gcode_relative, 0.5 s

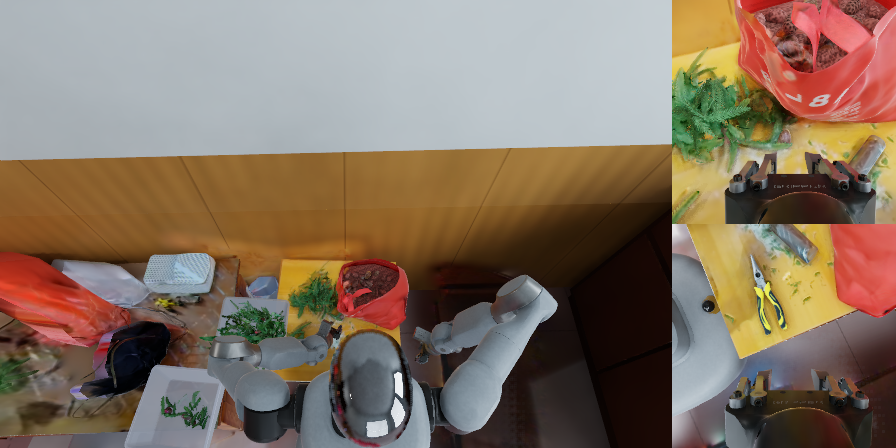R 273 -259 118, 8 15 -98, 90 -43 0, 48. L 428 72 50, 58 -28 -77, -44 -90 0, 34. Camera -115 40 1658, 56 2 -83, -1 -100 -3

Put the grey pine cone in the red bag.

T1 G91 G1 X0.0 Y0.0 Z0.0 A0.0 B0.0 C0.0 S48.0
T2 G91 G1 X9.4 Y-5.9 Z-14.0 A0.0 B0.0 C0.1 S34.4
